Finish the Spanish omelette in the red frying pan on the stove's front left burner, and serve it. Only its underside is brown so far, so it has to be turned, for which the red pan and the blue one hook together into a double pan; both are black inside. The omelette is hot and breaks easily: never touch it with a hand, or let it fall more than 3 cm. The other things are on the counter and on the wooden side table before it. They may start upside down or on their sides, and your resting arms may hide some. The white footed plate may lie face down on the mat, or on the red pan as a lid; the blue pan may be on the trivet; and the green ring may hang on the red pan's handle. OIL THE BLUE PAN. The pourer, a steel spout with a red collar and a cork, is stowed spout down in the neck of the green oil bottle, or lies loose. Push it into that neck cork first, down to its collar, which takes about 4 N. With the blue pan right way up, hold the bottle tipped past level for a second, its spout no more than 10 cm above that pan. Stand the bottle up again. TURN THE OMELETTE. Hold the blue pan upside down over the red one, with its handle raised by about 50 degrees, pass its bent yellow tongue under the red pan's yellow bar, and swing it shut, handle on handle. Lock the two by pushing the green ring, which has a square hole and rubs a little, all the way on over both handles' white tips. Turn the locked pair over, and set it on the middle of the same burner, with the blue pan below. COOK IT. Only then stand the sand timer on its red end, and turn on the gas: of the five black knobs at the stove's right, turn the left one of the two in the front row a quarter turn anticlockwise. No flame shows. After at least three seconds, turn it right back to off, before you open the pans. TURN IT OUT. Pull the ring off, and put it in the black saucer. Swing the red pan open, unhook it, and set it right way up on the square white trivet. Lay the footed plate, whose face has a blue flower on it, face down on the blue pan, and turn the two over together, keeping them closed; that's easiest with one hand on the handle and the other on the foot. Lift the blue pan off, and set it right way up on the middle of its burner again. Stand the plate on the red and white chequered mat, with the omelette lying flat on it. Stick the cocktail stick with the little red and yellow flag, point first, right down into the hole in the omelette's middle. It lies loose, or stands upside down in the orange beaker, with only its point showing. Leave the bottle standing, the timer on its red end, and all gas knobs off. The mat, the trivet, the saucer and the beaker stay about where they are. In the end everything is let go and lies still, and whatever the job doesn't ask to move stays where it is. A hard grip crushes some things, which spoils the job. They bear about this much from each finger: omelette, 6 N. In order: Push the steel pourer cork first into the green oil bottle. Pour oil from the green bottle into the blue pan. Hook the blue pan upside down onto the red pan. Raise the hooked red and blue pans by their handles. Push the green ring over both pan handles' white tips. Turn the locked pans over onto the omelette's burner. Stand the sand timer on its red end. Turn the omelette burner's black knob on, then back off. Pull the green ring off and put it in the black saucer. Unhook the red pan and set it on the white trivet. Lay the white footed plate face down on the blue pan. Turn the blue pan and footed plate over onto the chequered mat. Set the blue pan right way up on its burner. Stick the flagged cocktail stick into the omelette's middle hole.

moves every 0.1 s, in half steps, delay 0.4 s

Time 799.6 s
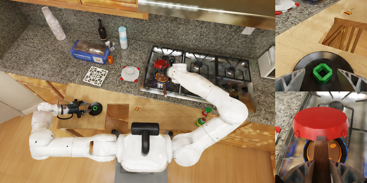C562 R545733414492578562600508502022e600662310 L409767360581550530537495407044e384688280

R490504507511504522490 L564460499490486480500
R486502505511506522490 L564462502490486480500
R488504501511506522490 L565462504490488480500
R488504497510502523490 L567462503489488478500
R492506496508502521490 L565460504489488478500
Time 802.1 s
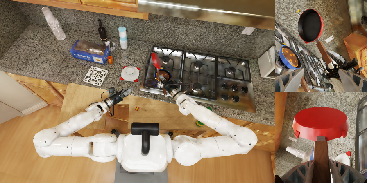C562 R532731403448509585543588517022e623699286 L489732382581490557525417450048e383704286

R497506460504494522490 L563506508486498478500
R499506468502496516490 L560506507486498478500
R502506476502498513490 L555504507487500480500e539582519
R500504480503498510490 L548506504488500484500e537568513
R501506484500500507490 L535504507493498488500
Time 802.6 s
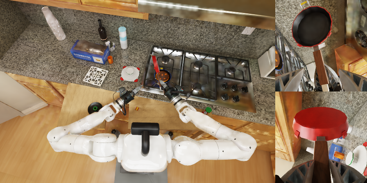C562 R531731393443492582522594525022e623703281 L506732385577480560507409460048e387725294

R504504492 L522502503497500492500
R502502496 L518506501495500494500
L520502503495500494500
L520502500495500494500
L517502502496500495500
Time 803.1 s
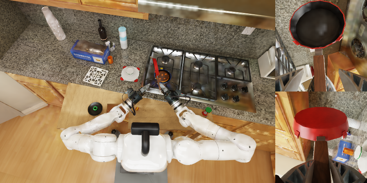C562 R531732388443486581514595527022e623704280 L516733387573475563495406468048e395741298

L517502500496500495500
L516500501496500495500
L516500501498500494500
L511502502
L504502499
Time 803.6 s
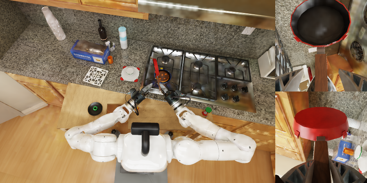C562 R531731388443486581514595527022e623704279 L521733387572473564490405471048e399745300

hold
hold
hold
L517492510499500498500
L530488520
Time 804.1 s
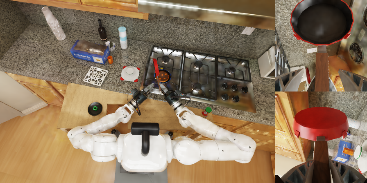C562 R531732388443486581514595526022e623704279 L523733388571472565488405472048e402748302

L528488521
L522492519
L519494516
L517494512
L514496509
L509496506
L509498506
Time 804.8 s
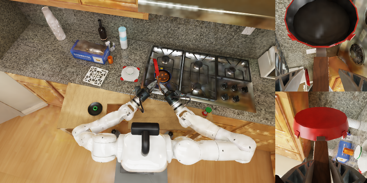C562 R531732388443486581514595526022e623704279 L529730392571472565487405473048e407751306

L510498507
L512496509
L510496507
L507498502499500498460
L503500500497500500460
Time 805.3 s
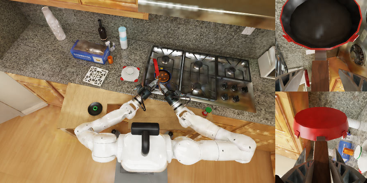C562 R531732388443486581514595526022e623704279 L531730395571472565487405473048e409753308

L502502499498500501465
L500498497500500500479
L502498499500500500479
L502498499500500500479
hold
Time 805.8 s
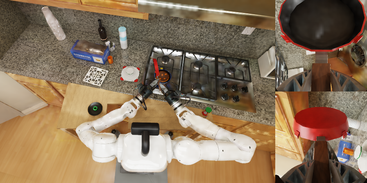C562 R531732388443486581514595526022e623704279 L532729396570473565487404474022e411753309

hold
hold
hold
R500502500501500502529
R500502500501500502529
R501502502498500501523
R501502502498500501505
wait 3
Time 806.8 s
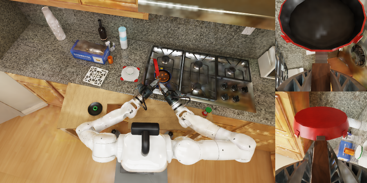C562 R531732388443486581514596526049e623704280 L533729395570473566487404474022e411753309

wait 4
R513506488501502494500 L471510504500498510490
R526512478500504490500 L442518509501496522490
R523508478500504493500 L443510510503494520490
R510506500503506488500 L448504507502496519490
R503512518503508480500 L439512508501496522490
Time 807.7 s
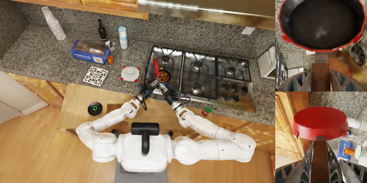C562 R532733387443486581515595527050e623705278 L531731395571475566490404474022e408751308

R502512523503510478500 L430512513502494523490
R502510523503510478500 L433512510502494523490
R501512522502508476500 L433512510502496526490e463450467
R504512522503508478500 L434512509502496526490
R504512519503508478500 L431514511501496524490
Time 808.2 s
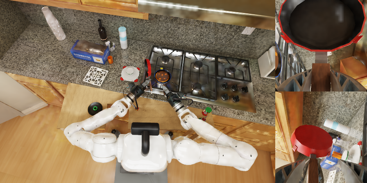C562 R537737388448494585531592525050e623707272 L514735398572489569511404473022e396739303

R505514516502508476500 L432518509501498524490
R504512515502508476500 L431516511501496524490
R502512513502508476500 L431514514501498524490
R501514512502508476500 L430514513502498526490
R503514510500506477500 L426514515502498526490
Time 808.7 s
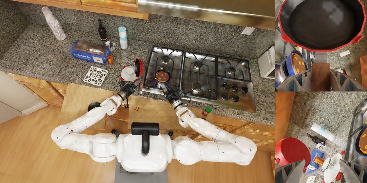C562 R539742394455504589552582523050e623705278 L497740401570506571534410473022e387724296

R503516508499506476500 L430514513501500524490
R503516508499506476500 L428514517502500526490
R502514506500504477500 L428514517502500526490
R504516505499504476500 L426514515501500524490
R504518505496506475500e492476536 L426514515501500524490
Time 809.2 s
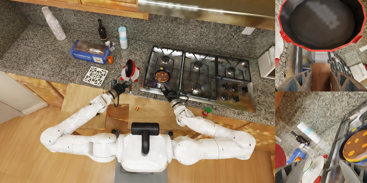C562 R541747397464513592572567518050e623702284 L479745403567521571554420474022e383710290

R501518502496504475500e490472540 L426514515501500524490
R503518500499502476500 L426514515499502526490
R504520499498504477500 L425514516499504526490
R504520499496504475500 L423510517501502524490
R502520496496502475500 L423512517501502524490
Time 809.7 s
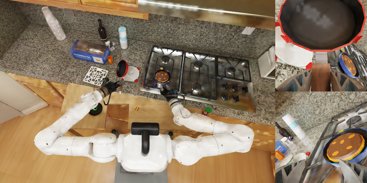C562 R542753399473522594586550513050e621698292 L461750406561536570570434473022e382702286

R502522493495502476500 L426512515499504526490
R504522492494502475500 L426512515498504524490
R503522490494500475500 L428510517500506523490
R503520488495500476500 L425512516500506523490
R505522486495502476500 L425512516498504524490
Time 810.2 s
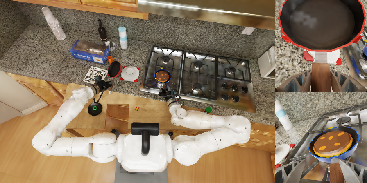C562 R545759399483531594595529508050e618692302 L443755408554552566582452470022e382701285

R503522488494500479500 L425510516497506522490
R500518490494500482500 L428508517498508521490
R503516490497500482500 L423510517498506521490
R498508494498500491500 L426510515497506522490
R498502497 L426510515496506521490
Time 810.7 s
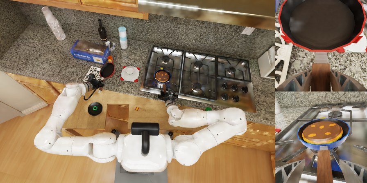C562 R547765396492539592600508506050e614689310 L425760411546565560589470464022e383705288

R496498498 L428508517497508520490
L426512515497508520490
L431514511494506519490
L441512511496506518490
L460506510498504511490
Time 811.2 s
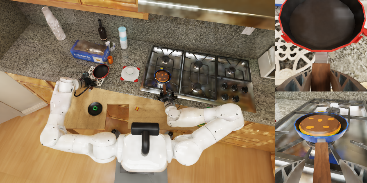C562 R547767395495541591600501505050e611687314 L407764414536576554590488457022e384712295

L474516505
L484526502500500503490
L487530500
L492526499498502504490
L490520500
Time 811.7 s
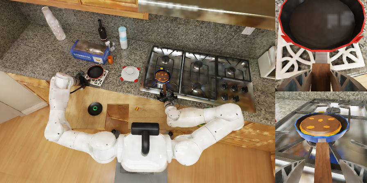C562 R547767395495541591600501505050e611687314 L394767416529581551588498453022e386714301

L496512501
L496510501
L497514500
L499520498
L499518498
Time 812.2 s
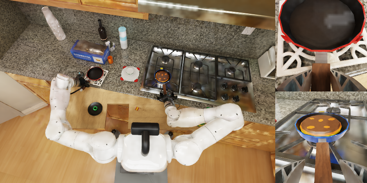C562 R547767395495541591600501505050e611687314 L393772416527582550588500452022e386715302

L499512498
L497506500
hold
hold
hold
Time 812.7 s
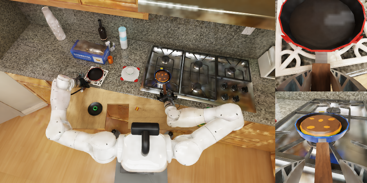C562 R547767395495541591600501505050e611687314 L393775416527582550588500452022e387716302

hold
L499502498500500500529
L499502498500500500529
L499502498500500500522
L500500500500500500505
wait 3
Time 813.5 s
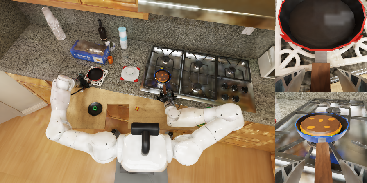C562 R547767395495541591600501505050e611687314 L393776416527582550588500452048e386715301

L490468483
L480436463
L515442484503504500507
L560468510506510498507
L573484518505514496500
L564488519505512496507
L570492523505512496507
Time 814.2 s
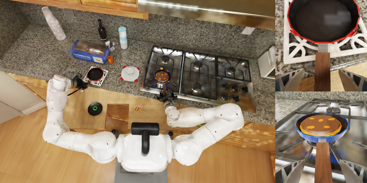C562 R547767395495541591600501505050e611687314 L390767412527582550588500452051e385713299

L574494525505510496500
L571494525505510496507
L572494523506512495507
L571494525505512496500
L572496523505512496507
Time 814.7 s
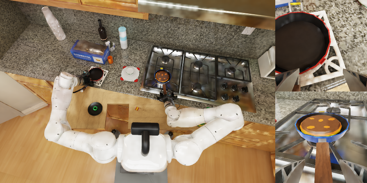C562 R547767395495541591600501505050e611687314 L408765417535580550582499443061e387715302

L571494525505510496507
L571494525505510496500
L572494523505512496507
L568496524505512496507
L566496525505510496500
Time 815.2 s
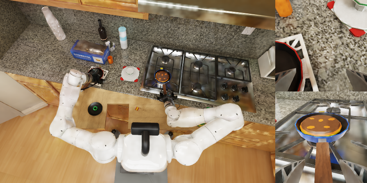C562 R547767395495541591600501505050e611687314 L426765423542576549577499436072e390719309

L568496524505510496507
L569494526506510498506
L566496525505510496500
L565496524505510496500
L556496521505508496500
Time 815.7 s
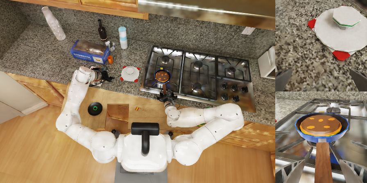C562 R547767395495541591600501505050e611687314 L445764429550572548570499428081e395722317

L547496520503508498500
L536496515503506498500
L524496509
L519498508
L520498507502504499500
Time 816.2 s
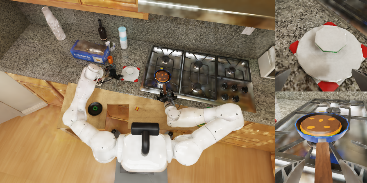C562 R547767395495541591600501505050e611687314 L461764435556569546563500423084e401724324

L520498507
L513498508
L515496506502502499500
L515498506
L515498506502502499500
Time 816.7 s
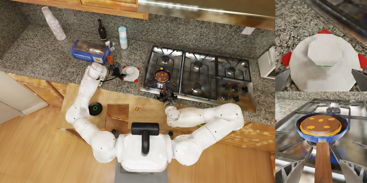C562 R547767395495541591600501505050e611687314 L466763437558568545561500421084e404725327

L511498504
L504498502
hold
hold
hold
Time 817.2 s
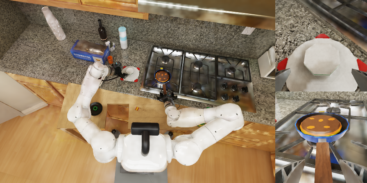C562 R547767395495541591600501505050e611687314 L469763438559567545560500420084e406725329

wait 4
L517516512500502500500
L531532524500504500500
L530540523
L518536521
L516528518
L512522513
L503512508499500498460
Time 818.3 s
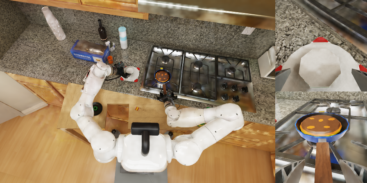C562 R547767395495541591600501505050e611687314 L475768441560567544558501419084e410726332

L498504504499500498460
L496500501498500501460
L500500500500500500460
L500500500500500500460
L499502498500500500460
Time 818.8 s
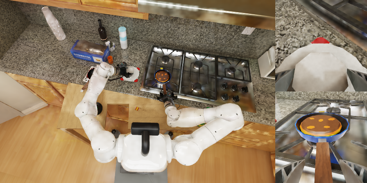C562 R547767395495541591600501505050e611687314 L478772444561567544558500419064e414727335

L499470498
L499438498
L523412500502504499490
L545412494502506499490
L565442487502508499490
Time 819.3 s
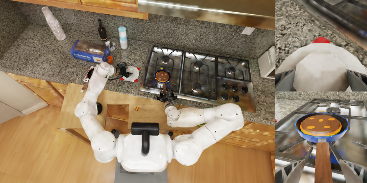C562 R547767395495541591600501505050e611687314 L478771444560568543558500419064e415726336

L571472485501510502490
L571488485501510502490
L544488492
L544490492500504500490
L560490490500506500490
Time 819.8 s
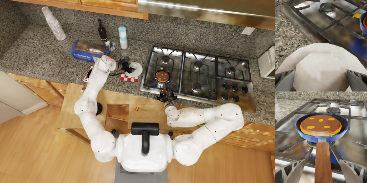C562 R547767395495541591600501505050e611687314 L489755441562567540554500416064e417721339

L575488484500510500490
L541492492
L542492493503506500490
L556494491503506500490
L575494484500510500490
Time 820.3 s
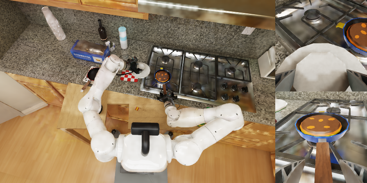C562 R547767395495541591600501505050e611687314 L504753438565567536549500413064e422720342

L546494491
L542496493500504500490
L554498492500506500490
L575496484500510500490
L542498493
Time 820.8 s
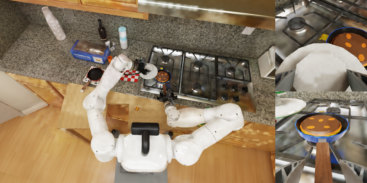C562 R547767395495541591600501505050e611687314 L518752435567567532543500410064e430719345

L540500493501504502490
L545502494501504502490
L554498489500508500490
L539500496
L522500499
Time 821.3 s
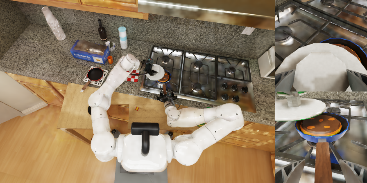C562 R547767395495541591600501505050e611687314 L530752433568567529539501408064e437718348

L519500498500502500490
L519500498
L519498496503504500490
L516498498
L514500499
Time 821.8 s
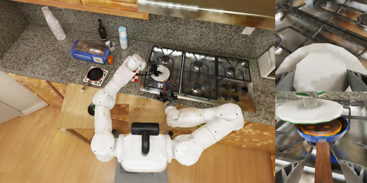C562 R547767395495541591600501505050e611687314 L541752431569567526535500406064e443717349

L514500499e507484502
L513500500500502500490e505482504
L507500502
hold
hold
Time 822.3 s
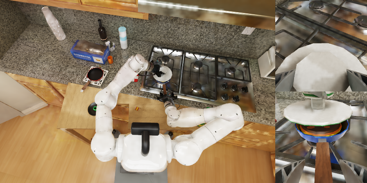C562 R547767395495541591600501505050e611687314 L546752429570567525533500406064e446717350

hold
hold
hold
hold
hold
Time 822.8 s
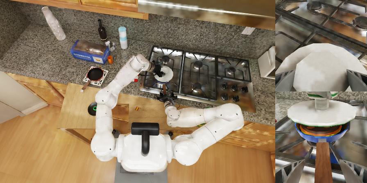C562 R547767395495541591600501505050e611687314 L547752430570567525532501405064e446715350

L499512498
L499522496
L500528493
L501518494
L500514497
L500514497
L499518498
L499512498
L499514498
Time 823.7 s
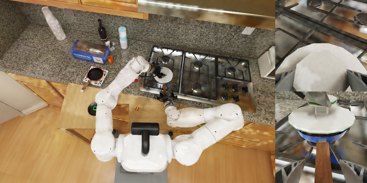C562 R547767395495541591600501505050e611687314 L547756429570567525532501405064e446717350

L500516500
L499512498e496494501
L499506498e496492501
L497502502
hold
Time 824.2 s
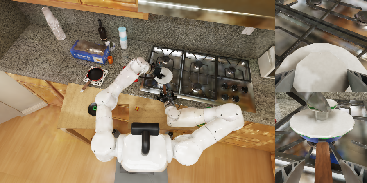C562 R547767395495541591600501505050e611687314 L547759429570567525532501405064e446718350

hold
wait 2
R500510527 L500500500500500500520
R499522553 L499500498500500500520
R503520555 L499500498500500500517
R504516542
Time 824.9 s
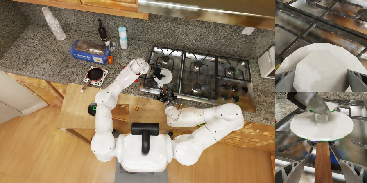C562 R547767395495541591600501505050e610688315 L547760429570567525532501405064e445718350

R502508523500500500460
R504502509500500500460
R502500503500500500465
R502498503502500499479
R502498503502500499479
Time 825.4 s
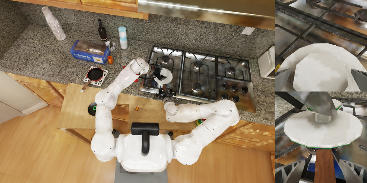C562 R546771405495541591600501506036e608689320 L547760429570567525532501405083e445718350

R502498503500500500479
hold
hold
hold
hold
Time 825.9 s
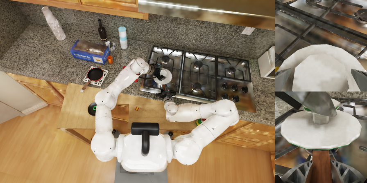C562 R546771405494541591600501506022e607689320 L547760429570567525532501405083e444718350

L486486495
L474476492
L477472492
Re492490509 L488476491
Re490490510 L490480493
L488482494e483482500
L489484496e486480501
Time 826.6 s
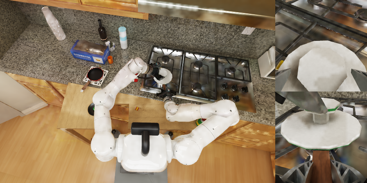C562 R547771405495541591600501506022e607688320 L542757428570567525533501406083e441717349

L490488497
L492490496
L490488497
L490488497
L496492498
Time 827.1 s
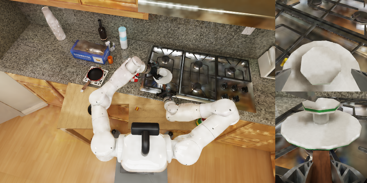C562 R547771405495541591600501506022e607687320 L539753426570567525532501405083e437715349

L502494499
L502496499
L502496499
L503496500
hold
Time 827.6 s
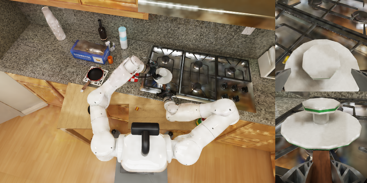C562 R547771405495541591600501506022e607687320 L538752426570567525532501405083e435714348

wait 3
R500488500 L496498498514502502486
R500474500 L492496496528506504486
R509472508500498500490 L493496488532508506484
R518476517500494500490 L495496484535508507491
R530480523500494500490 L496498485536508505495
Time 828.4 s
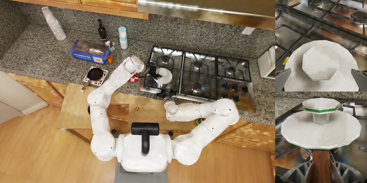C562 R547770405495541591600501505022e607687319 L537751427569566528532506406078e433714348

R534480525500494500490 L496502485535508507500
R534476525502492499490 L498502484535508507500
R532474523502494499490 L498502487535508507500
R530470523500494500490 L499506488533508508500
R527468522 L500504490535508507500
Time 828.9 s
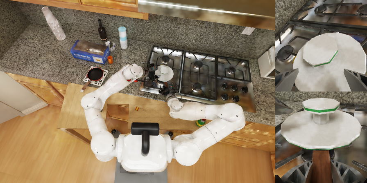C562 R551764409490541590599501511022e612685311 L535749426568558544526538411062e424718343

R526466521500496500490 L502506489534508505494
R520470517 L502510489526506505494
R517478512502498499490 L503508490518504504500
R514482509 L501506494517504502500
R510484507500498500490 L500506497515504504500
